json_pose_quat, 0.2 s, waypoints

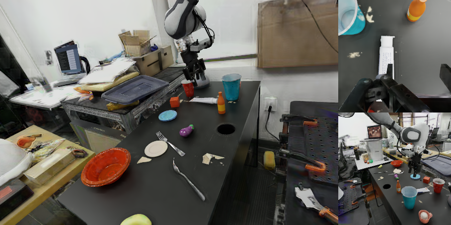R 568 -210 144, -25 3 -97, 20 98 -2, 70. Camera 231 536 452, 53 -70 -47, -84 -49 -22
{"arm": {"position": [0.568, -0.210, 0.144], "rotation": [0.127, -0.101, -0.987, -0.003], "gripper": 0.070}}

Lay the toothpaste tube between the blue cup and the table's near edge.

{"arm": {"position": [0.595, -0.242, 0.125], "rotation": [0.146, -0.104, -0.984, -0.015]}}
